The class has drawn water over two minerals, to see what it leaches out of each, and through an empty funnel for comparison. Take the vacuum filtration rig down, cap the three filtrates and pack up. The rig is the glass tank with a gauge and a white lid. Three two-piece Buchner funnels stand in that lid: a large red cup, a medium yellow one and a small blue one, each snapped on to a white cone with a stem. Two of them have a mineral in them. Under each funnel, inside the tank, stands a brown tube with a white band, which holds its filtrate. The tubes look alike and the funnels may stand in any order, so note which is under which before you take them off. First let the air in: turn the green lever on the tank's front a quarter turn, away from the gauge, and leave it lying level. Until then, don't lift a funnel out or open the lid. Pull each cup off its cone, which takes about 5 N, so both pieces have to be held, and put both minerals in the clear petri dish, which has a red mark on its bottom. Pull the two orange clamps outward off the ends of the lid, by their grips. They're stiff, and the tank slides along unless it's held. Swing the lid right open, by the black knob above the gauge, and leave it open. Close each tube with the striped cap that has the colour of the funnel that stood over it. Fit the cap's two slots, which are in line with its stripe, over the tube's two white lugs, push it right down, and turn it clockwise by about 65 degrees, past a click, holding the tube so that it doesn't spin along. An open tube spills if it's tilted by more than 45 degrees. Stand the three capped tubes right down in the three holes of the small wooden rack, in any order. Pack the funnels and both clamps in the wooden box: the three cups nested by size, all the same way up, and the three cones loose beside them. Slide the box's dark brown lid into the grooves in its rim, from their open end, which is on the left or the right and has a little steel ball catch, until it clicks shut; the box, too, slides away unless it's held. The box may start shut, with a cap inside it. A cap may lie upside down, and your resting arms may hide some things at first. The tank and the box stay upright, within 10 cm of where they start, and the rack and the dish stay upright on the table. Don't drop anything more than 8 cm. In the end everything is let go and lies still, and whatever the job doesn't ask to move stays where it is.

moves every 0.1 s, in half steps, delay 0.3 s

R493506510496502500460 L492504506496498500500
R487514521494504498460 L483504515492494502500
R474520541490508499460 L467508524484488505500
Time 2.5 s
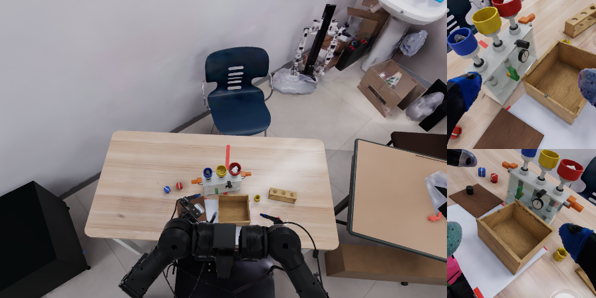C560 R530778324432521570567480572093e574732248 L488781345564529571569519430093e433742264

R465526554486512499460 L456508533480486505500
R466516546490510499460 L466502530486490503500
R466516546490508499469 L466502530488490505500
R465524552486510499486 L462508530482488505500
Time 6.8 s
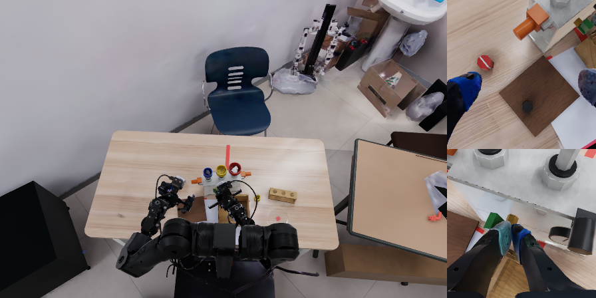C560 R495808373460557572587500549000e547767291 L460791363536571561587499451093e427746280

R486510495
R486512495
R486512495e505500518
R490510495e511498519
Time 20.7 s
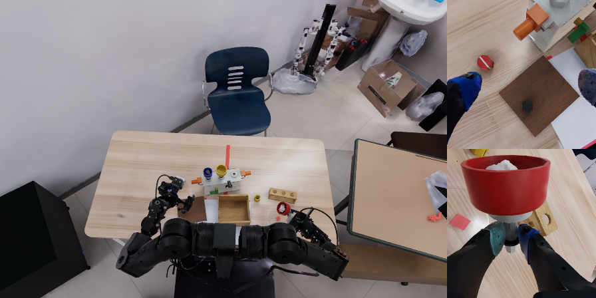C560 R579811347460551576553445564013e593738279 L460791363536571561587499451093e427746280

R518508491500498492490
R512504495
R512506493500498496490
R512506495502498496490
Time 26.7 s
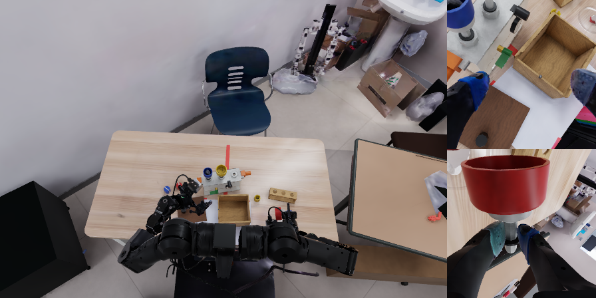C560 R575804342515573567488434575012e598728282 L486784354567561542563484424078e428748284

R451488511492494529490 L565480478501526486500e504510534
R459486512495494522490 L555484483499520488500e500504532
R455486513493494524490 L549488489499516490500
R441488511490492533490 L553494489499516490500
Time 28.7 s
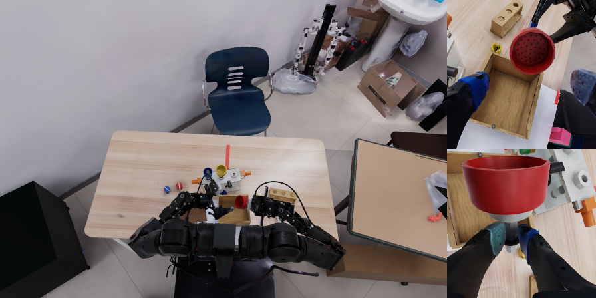C560 R529794349436567539518464591012e593741288 L511779347586547518533475409078e431753297

R490496503498500508490 Le491488511
R494498500
Re504492508
Re504492506
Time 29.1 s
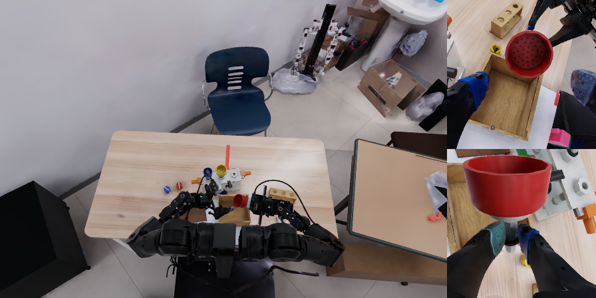C560 R527793350433564537519466592012e593741290 L511779347587546519533475409078e430752298

hold
R502498502
hold
hold
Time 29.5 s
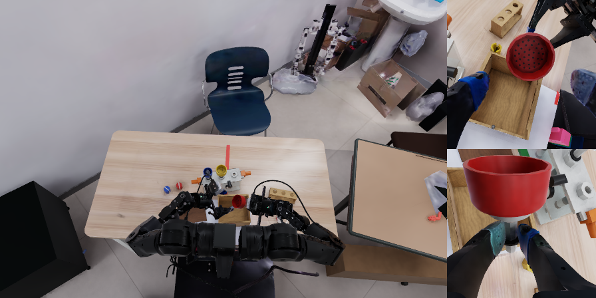C560 R526793350432564536518467593012e593740291 L511779347587546518533475409078e430752298

hold
hold
L510506501500498502500
L520512501
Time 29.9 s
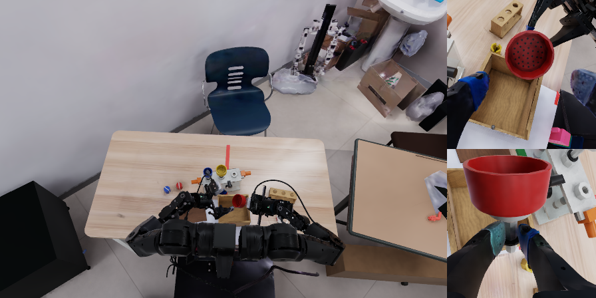C560 R526792350432563537519467592012e593740291 L511779347587546518533475409078e430752298

L526516501
L522516503502500504500
L518514505
L516510503
L514512503
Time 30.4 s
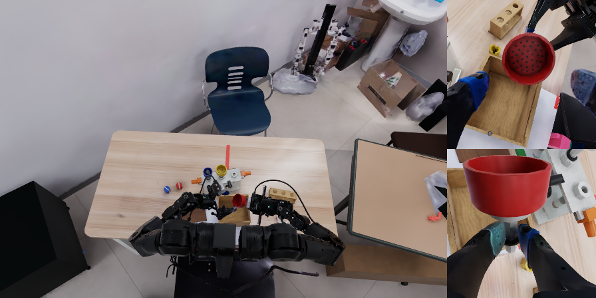C560 R526792350432563537519467592012e593740291 L514781347586547519534474410078e432754299

L508508502
L508508504
L510508505
L510508503
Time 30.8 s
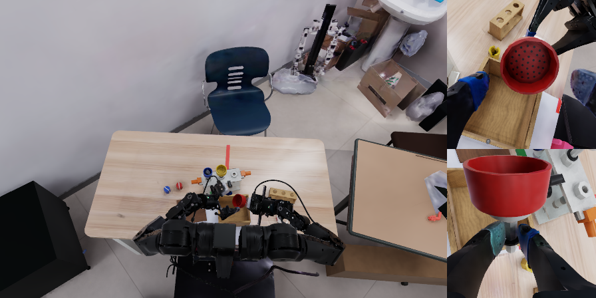C560 R526793350432563537519467592012e593740291 L517783348586547520534475410078e434756300

L504506502
L502504502
L502502502502500502465
L502502502502500502465
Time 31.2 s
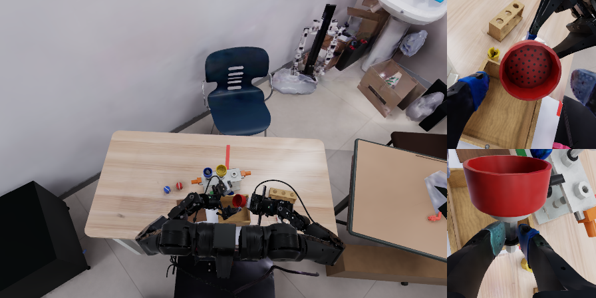C560 R526793350432563537519467592012e593740291 L519784348586547520534475410078e436757300

L500504500502500502479
L500504500502500502487
L500502500502500502487
L498502502502500502487
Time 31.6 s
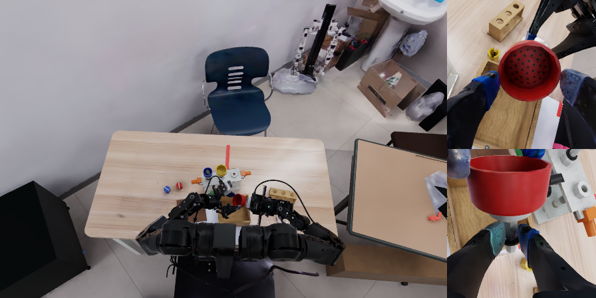C560 R526793350432563537519467592012e593740291 L519784348586547520534475410058e436757301

hold
hold
hold
hold
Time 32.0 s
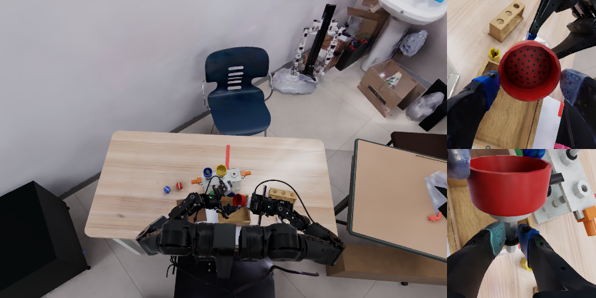C560 R526793350432563537519467592012e593740291 L519784349586547520534476409058e436757301

R502502502 L496498500
R506504502 L494494498
R506506502 L492490496
R510510501 L490488497
R514514503 L488488499
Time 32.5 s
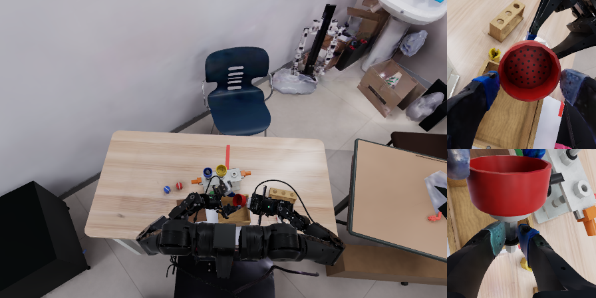C560 R526793350432563537520467592012e593740291 L519784349586547520534476409058e436757301

R518516503500502492490e507490510 L490490501
R524520505499502490490e507488510 L490490501
R526520507499502490490 L490488503
R510506507 L498490496
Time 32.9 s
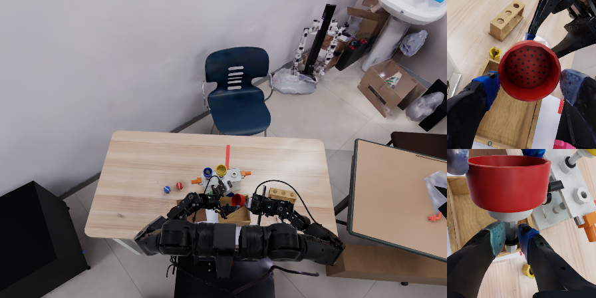C560 R525792350428559536520468593012e593740291 L518783348585548520534477409058e435756300

R502500506 L504490494
R502498506 L504492494
R502500506 L504492496
R502500506 L504494496
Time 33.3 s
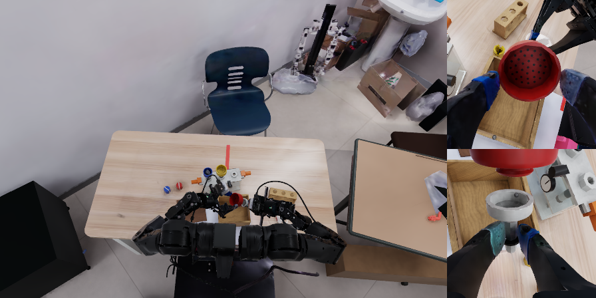C560 R528795350431563536519468593012e594739292 L516782349585549521535478409057e434755300

L504494496
L502494496
L502496498
hold
hold
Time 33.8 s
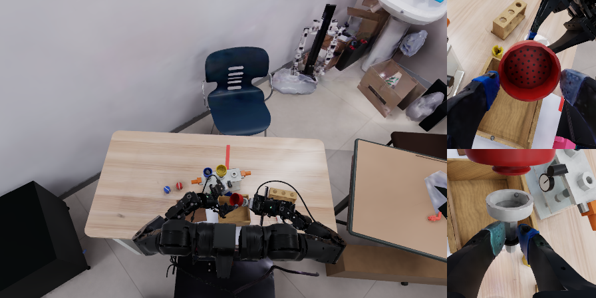C560 R529795350432563536519468593012e594739292 L516782349585548521535477409057e434755300

hold
R506498498498506500490 L500504502498496502490
R512498497496510502490 L500510502496494506490
R524500493490518505490 L500522504493486514490
R534498492486526505490 L504528508491480519490
R541498490484532505490 L506532506489478523490
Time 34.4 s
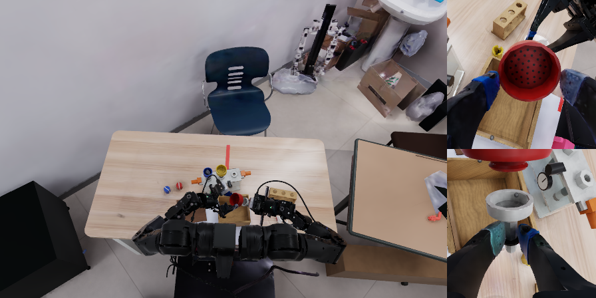C560 R530795350432563538521468592012e595738291 L516782349584549521537476410057e434755300

R541498488484532507490 L506534508489476525490
R543500486484532507490 L507532510491476523490
R543500488482534507490 L509530512491476523490
R541498488482534507490 L507532512491476525490
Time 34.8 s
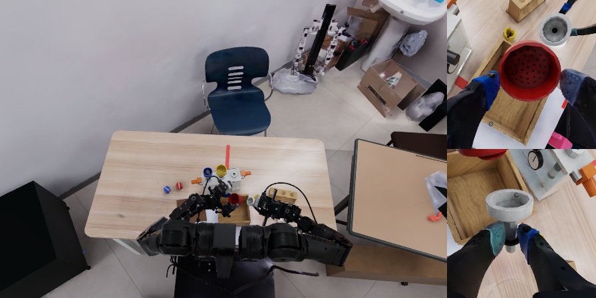C560 R537795350438564545540478589012e597733289 L515788350572563529554476419057e438758300

R541496488484532507490 L507534514491474525490
R539496486484530507490 L505534514489474525490
R537498488484528507490 L505534514489476525490
R524498491490520505490 L503534516491476525490
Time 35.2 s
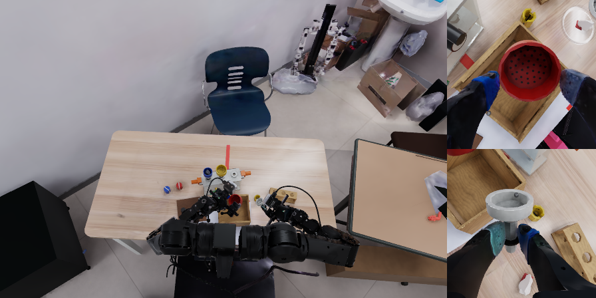C560 R546795348447567551562490578012e599725288 L516795352554576535571481432057e445762302

R516498493494514502490 L503534514491474527490
R504500494496506502490 L503538512489476525490
R500500494 L507540514489480523490
R498500496 L501540512489486519490e548504505
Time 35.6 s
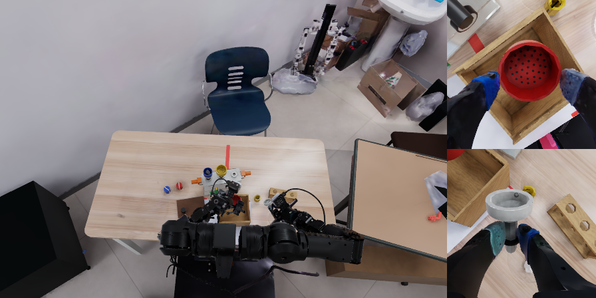C560 R553794347454570555575498566012e601718289 L516802354533587537585489449057e455765306

R498500496 L500534508493494512490e538504500
R496500496 L498530504492496508490
R496500496 L498526500494498506490
L498518504498498504490
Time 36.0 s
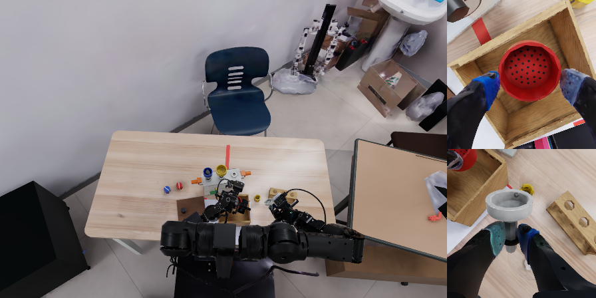C560 R554794347455570555576498565012e601717289 L517809356517593532592498460057e464766309

L500514504
L500516504498500502490
L500516504
L500510502
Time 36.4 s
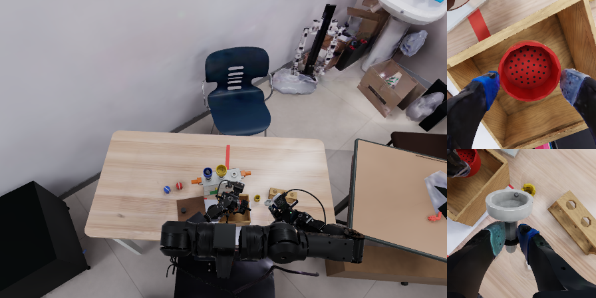C560 R554794347454570555576499565012e601717289 L516814355513595529592499462057e466766309

L500506502
L502506502
L502506502
hold
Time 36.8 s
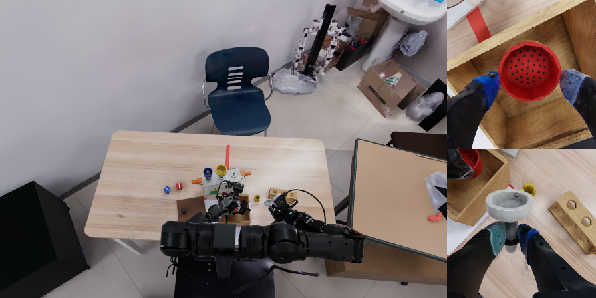C560 R554794347454570555576499565012e601717289 L516817356512595528592500462057e467766309

hold
hold
hold
hold
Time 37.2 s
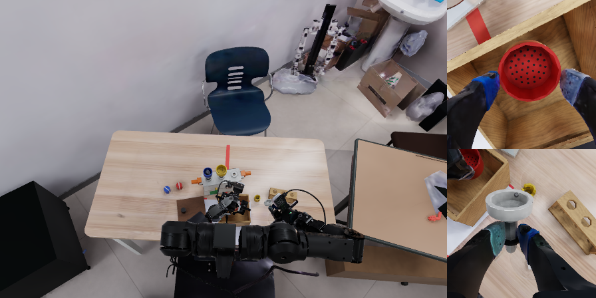C560 R554794347454570555576499565012e601717289 L516817356512595528592500462057e468766309

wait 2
L500504502
L502506504
L502516504
L502522504
L498518502
L498514500
L500514500
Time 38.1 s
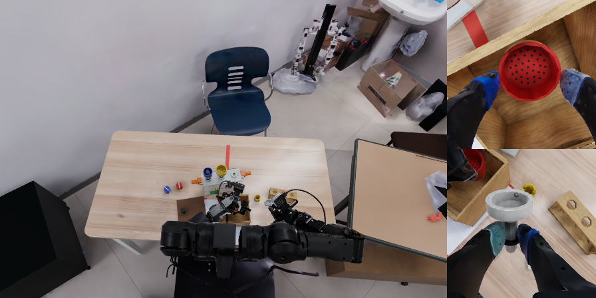C560 R554794347454570555576499565012e601717289 L517820356512595529592500461057e468766309

L500516498
L500516498
L500514498
L500514498
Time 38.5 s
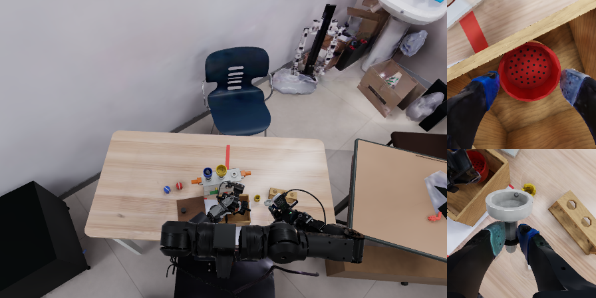C560 R554794347454570555576499565012e601717289 L517822357512595529592500461057e469766309

L500508498
L498504498
hold
hold
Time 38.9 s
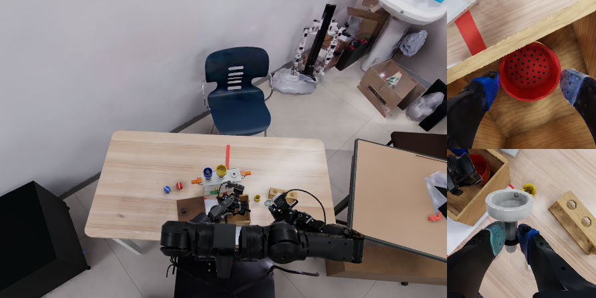C560 R554794347454570555576499565012e601717289 L517825357512595529592500461057e470766309

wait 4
L500502498498500500514
L500500498498500500510
L500500498498500502506
hold
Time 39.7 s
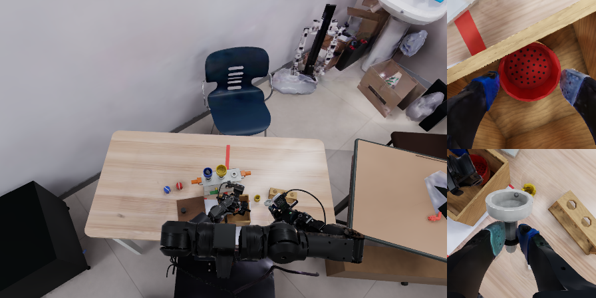C560 R554794347454570555576499565012e601717289 L517825357512595529592500461059e470766309

hold
hold
hold
hold
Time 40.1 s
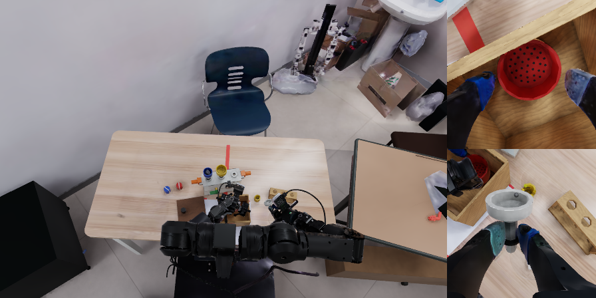C560 R554794347454570555576499565012e601717289 L517825357512595528592500461067e470766309

L500488502
L500478502
R486504503498504502490 L496452504504500498500
R472508506496508502490 L490434505506500498500
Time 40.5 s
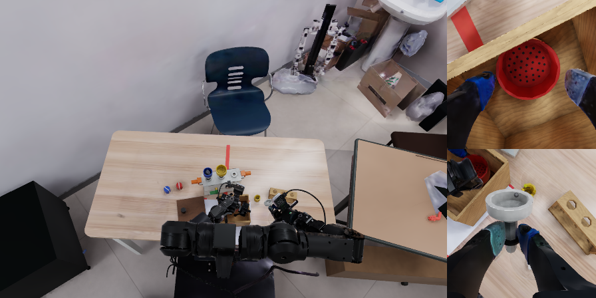C560 R554794347454570555576499565012e601717289 L517825356512596527592499461067e470766309

R449508511496512506490 L472432502512502497500
R435506520498516506490 L460436496516504495500
R437506518498514506490 L455452490514504495500
R435506518498512506490 L451458485514502495500
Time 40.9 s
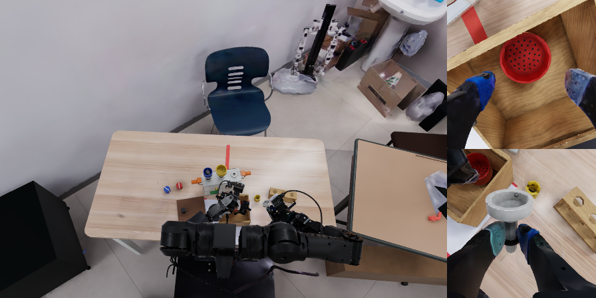C560 R550796346456572554579502561012e600722288 L516816356514595527592498461067e467766309

R435510516496514504490 L445456483516502493500
R427508516496516508490 L439454481516504493500
R451504513498510506490 L459468488510502495500e464494458
R449506513498510504490 L459472490510504495500e465490456
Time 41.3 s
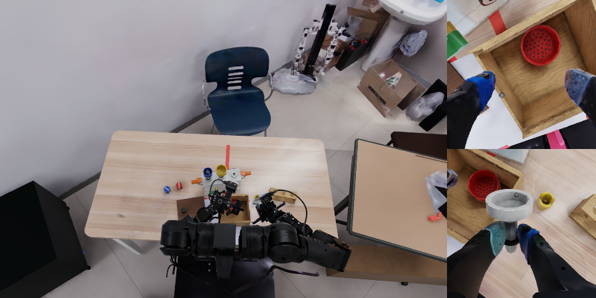C560 R539799349461573557585505552012e595736286 L508806354518591536591498459067e456766305

R443512517496516502490 L447468491514504493500
R423512516496516508490 L433464492516504493500
R431516516496516504490 L432474504516504493500
R431518516494516504490 L431484516516504493500
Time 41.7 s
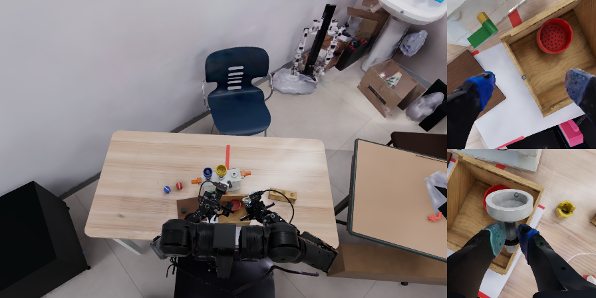C560 R528800352464573558590509543012e587748286 L498799352522587544590499457067e446763297

R431518516494516504490e416550501 L429490522514504495500
R443522515496512504490e419540490 L429496524514504495500
R454530509496512504490 L430500530514502495500
R468536506494510500490 L429506528510502495500
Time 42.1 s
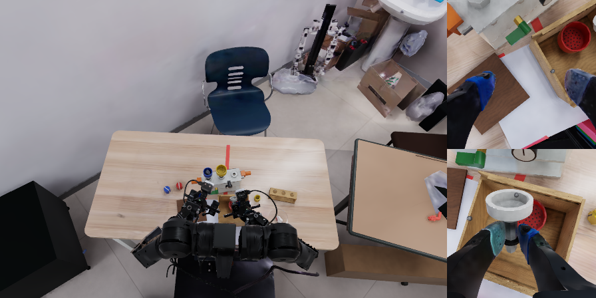C560 R514804354468574559594514532012e574759289 L486794355529580553589498454067e434755289

R478542505498506500490 L445506521508502498500
R488544507e463508486 L459506514506500500500
R496540502e469506484 L474504507504500498500
R498534498 L486502503
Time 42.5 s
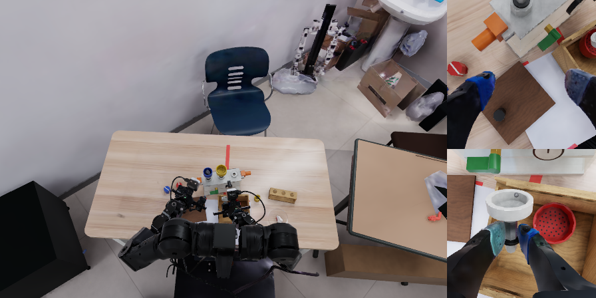C560 R505809356471575560595518524012e562765288 L473793361534573559587499451067e427748286

R500528500 L494502498
R500524500
R500518502
R498516502
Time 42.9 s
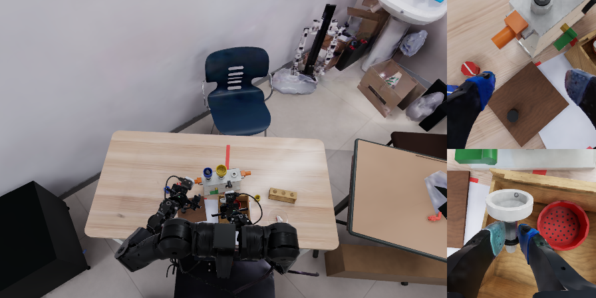C560 R504816356472575560596517524012e557766286 L469794363534571561587500451067e425745285

R498510502
R498510502
R498512504
R498514502
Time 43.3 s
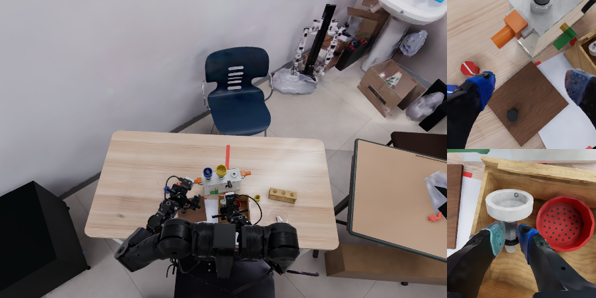C560 R504820356472575560596516524012e556766286 L469794363535571561587500451067e425745285

R498506504
R498500506
R496498506
R498498506
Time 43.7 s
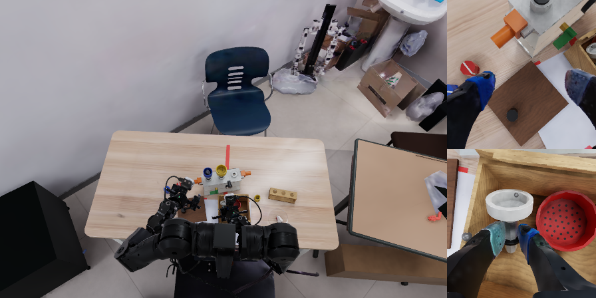C560 R504823355472575559596516524012e556766286 L469794362535571561587499451067e425745285

R498496506
R498496506
R498498506
R498498504
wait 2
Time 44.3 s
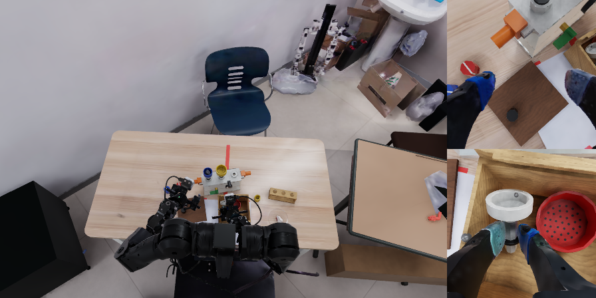C560 R504823356472575560596517524012e555766286 L469794362535571561587499451067e425745285

hold
R500500500498500500514
R500500500498500500511
R500500500500500500508
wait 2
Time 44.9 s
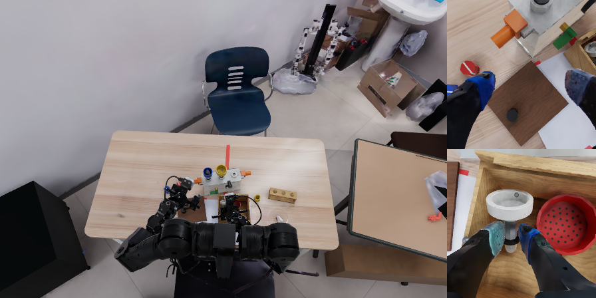C560 R504822356472575560596517524018e555766287 L469794362535571561587499451067e425745285

hold
R500492498
R500482500
R500460502
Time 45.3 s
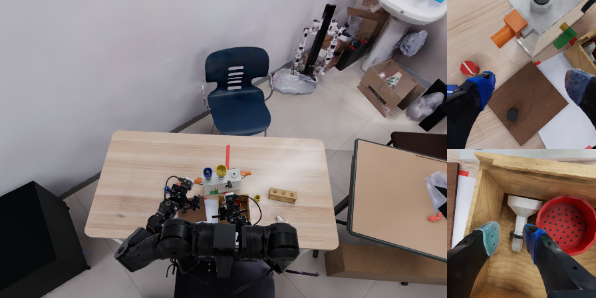C560 R504822356472575560596517524023e555766287 L469794362535571561587499451067e425745285

R504446500
R508436506510502501500
R514436507516500501500
R529442512524500499500e516492469
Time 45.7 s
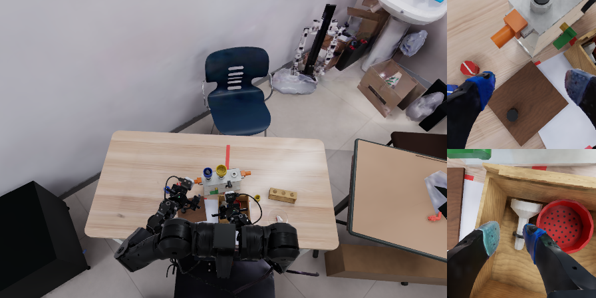C560 R504817357472575559596517524023e557766286 L469794362535571561587499451067e425745285

R537444522530502500500e516490465
R541448524532504502500
R542448528536502500500
R522458531538500500500
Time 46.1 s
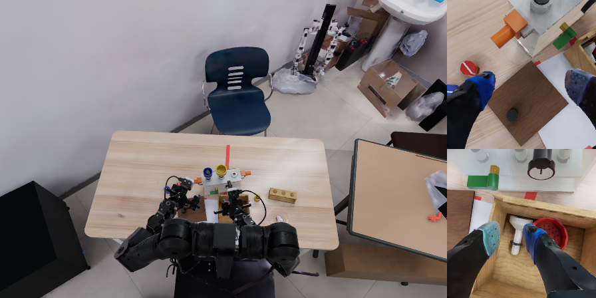C560 R507805359471566569595514526023e561765284 L469794362535571561587499451067e425745285

R504468532536500500500
R480484533532500500500
R468494534528502498500
R467498528522500499500
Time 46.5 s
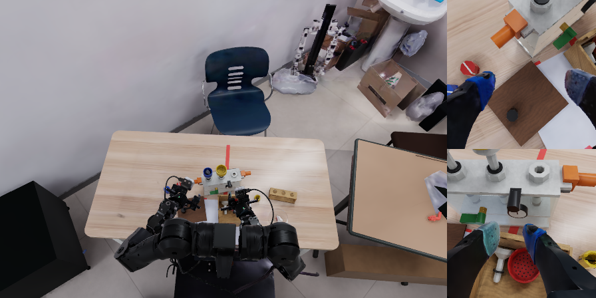C560 R513794366472545584596508528023e563763280 L469794362535571561587499451067e425745285

R475502521516500499500
R483502521512500499500
R483502519510500499500
R487500517508500500500
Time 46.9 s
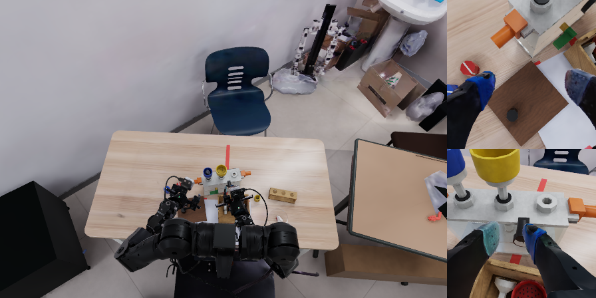C560 R508792372472529592596504528023e558765283 L469794362535571561587499451067e425745285

R487502513506500500500
R490500509506500498500
R490500509
R493500512504500500500
